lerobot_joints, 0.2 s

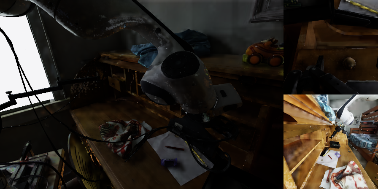R joints -6 25 -2 -111 66 162 -84, 720 -95 197, 58 19 -79, -32 95 0, 83. Camera 369 -393 521, 28 88 -39, 94 -33 -7
{"j1.pos": -5.8, "j2.pos": 24.9, "j3.pos": -1.5, "j4.pos": -111.3, "j5.pos": 65.7, "j6.pos": 162.4, "j7.pos": -84.3, "grip.pos": 100}

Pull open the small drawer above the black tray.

{"j1.pos": -5.6, "j2.pos": 25.2, "j3.pos": -1.5, "j4.pos": -111.0, "j5.pos": 65.4, "j6.pos": 162.7, "j7.pos": -83.8, "grip.pos": 100}
